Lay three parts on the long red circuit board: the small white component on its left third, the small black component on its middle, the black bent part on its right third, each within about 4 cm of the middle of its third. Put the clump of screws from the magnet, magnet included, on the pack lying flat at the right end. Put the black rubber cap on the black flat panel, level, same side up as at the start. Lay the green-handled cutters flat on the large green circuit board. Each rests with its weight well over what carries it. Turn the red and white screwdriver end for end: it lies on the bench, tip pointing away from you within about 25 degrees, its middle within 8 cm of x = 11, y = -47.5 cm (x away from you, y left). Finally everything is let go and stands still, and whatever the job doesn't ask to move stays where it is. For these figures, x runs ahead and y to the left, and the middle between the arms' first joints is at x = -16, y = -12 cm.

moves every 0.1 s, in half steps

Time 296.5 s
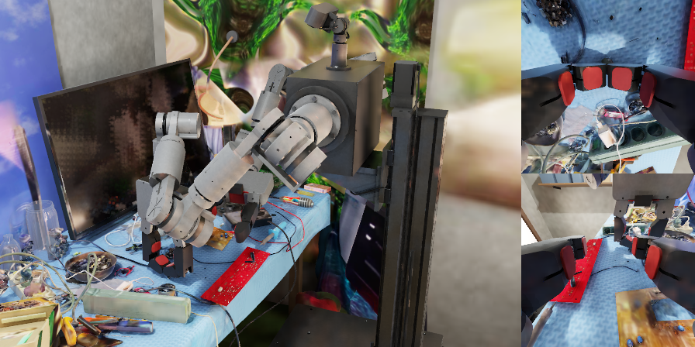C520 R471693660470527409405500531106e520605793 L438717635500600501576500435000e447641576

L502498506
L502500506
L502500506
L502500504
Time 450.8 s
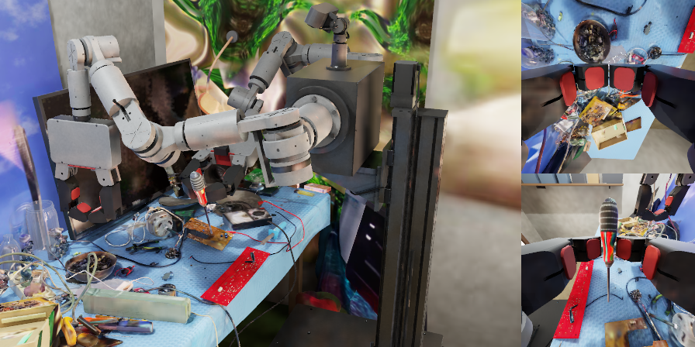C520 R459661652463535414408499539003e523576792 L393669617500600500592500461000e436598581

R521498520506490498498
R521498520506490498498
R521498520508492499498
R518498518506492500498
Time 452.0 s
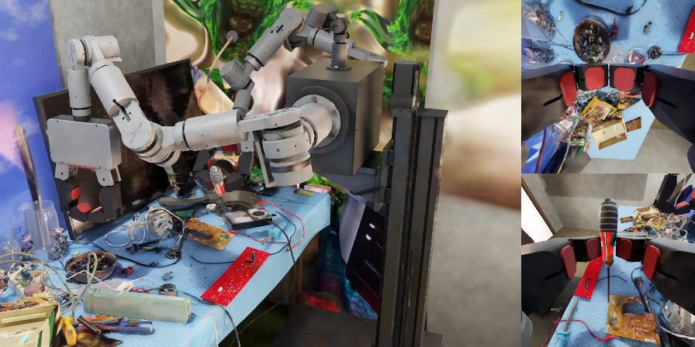C520 R471660664482547413402499519003e528557783 L393669617500600500592500461000e436598581

R515500522506492500498
R518500523504490500498
R518500523504490500498
R518500523506490500498e504484479
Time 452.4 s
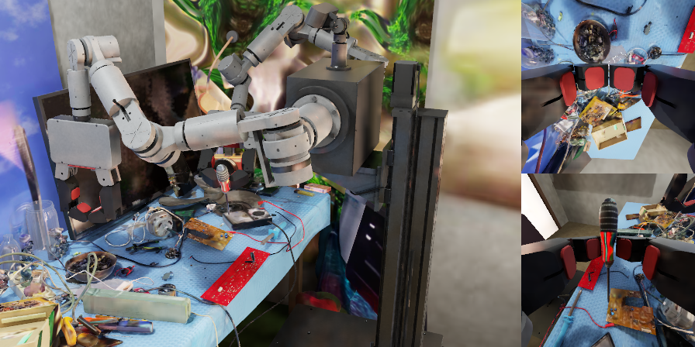C520 R475660669488550414401498512003e529554782 L393669617500600500592500461000e436598581

R516500524506490500498e505482474
R514498518504492500498
R514502518504492500498
R517502521507490501498
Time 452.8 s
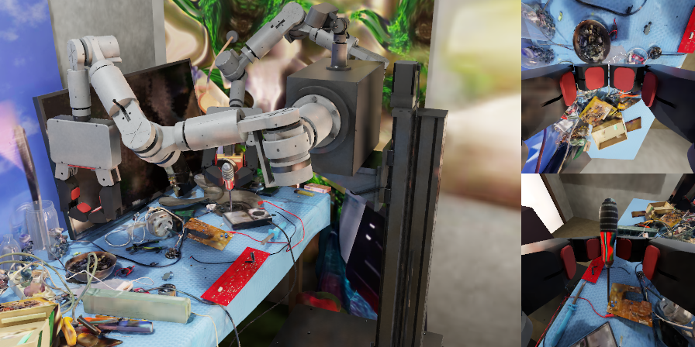C520 R478659673494553416400497505003e530552778 L393669617500600500592500461000e436598581

R518500523507490501498
R516500524506492500498
R516502524506492500498e499490470
R518502523506490500498e497492467
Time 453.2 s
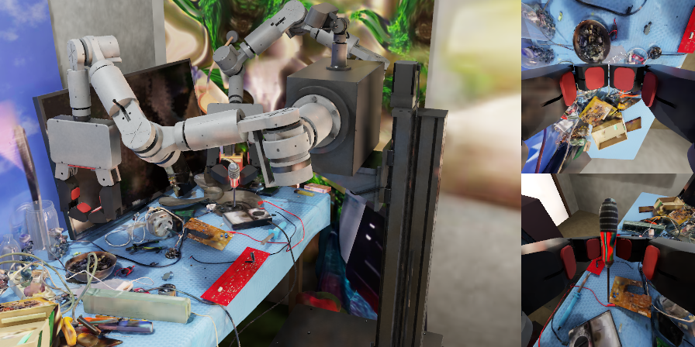C520 R482660678499558418400497498003e530550775 L393669617500600500592500461000e436598581

R515498515504490500498
R514500518504492500498
R515502522504492500498
R516502524506490500498e498496475
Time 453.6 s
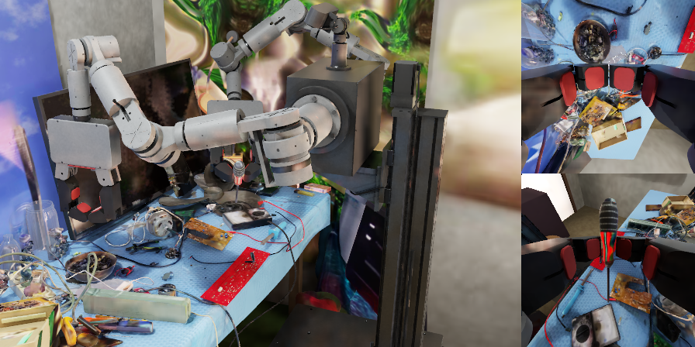C520 R485660682505560420400497492003e530549773 L393669617500600500592500461000e436598581

R516500524506490500498e497494467
R518502523506490500498
R517500521504490500498
R515500520504492500498
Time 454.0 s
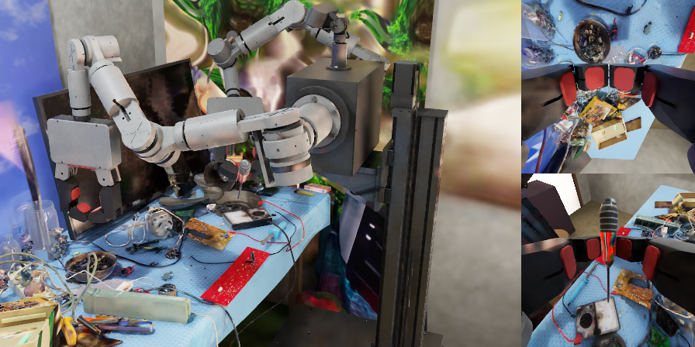C520 R488660687510563423401497484003e530549768 L393669617500600500592500461000e436598581

R515502520507492501498e501496476
R515502522507492501498e499496472
R516502524506490500498
R516500524504490500498
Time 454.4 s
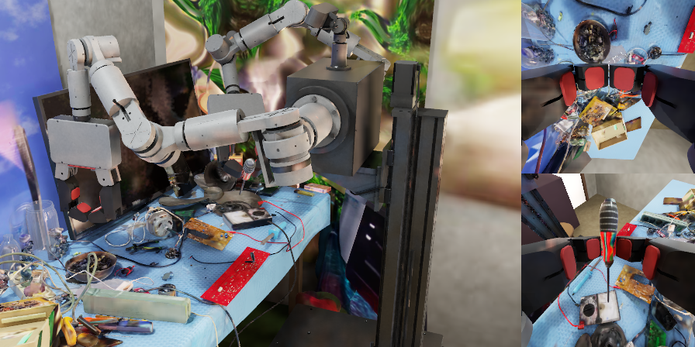C520 R491660691515567427403497478003e530548764 L393669617500600500592500461000e436598581

R515500522504490500498
R517502521506490500498e497502477
R513502521506492500498e498500475
R515500520504492500498
